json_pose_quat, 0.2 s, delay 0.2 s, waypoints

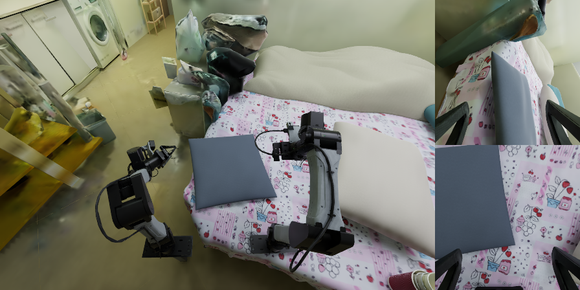R 274 -267 291, 45 3 -89, 2 -100 -3, 98. L 406 249 136, 74 -61 -28, -6 -47 88, 87. Camera -120 15 852, 62 -1 -78, -2 -100 0
{"right": {"position": [0.274, -0.267, 0.291], "rotation": [0.014, -0.973, -0.004, -0.232], "gripper": 0.098}, "left": {"position": [0.406, 0.249, 0.136], "rotation": [0.480, 0.776, 0.186, 0.363], "gripper": 0.087}}

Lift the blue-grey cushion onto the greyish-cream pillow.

{"left": {"position": [0.343, 0.206, 0.070], "rotation": [0.632, 0.711, 0.197, 0.237], "gripper": 0.085}}
